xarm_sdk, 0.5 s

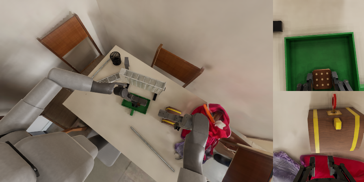R 488 -382 162, 3 -7 -100, 97 24 1, 24. L 467 -103 20, 13 -49 -86, -97 -25 0, 36. Camera 353 -161 871, 22 16 -96, 58 -81 0
right.set_servo_cartesian([487.7, -381.7, 162.1, 179.3, 4.1, 104.0])
right.set_gripper_position(279)
left.set_servo_cartesian([467.2, -102.9, 19.8, -179.8, -30.5, -75.4])
left.set_gripper_position(417)

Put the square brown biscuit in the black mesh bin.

right.set_servo_cartesian([487.7, -381.9, 162.1, 179.3, 4.2, 104.0])
right.set_gripper_position(275)
left.set_servo_cartesian([466.7, -101.8, 40.1, -179.8, -30.5, -75.4])
left.set_gripper_position(338)
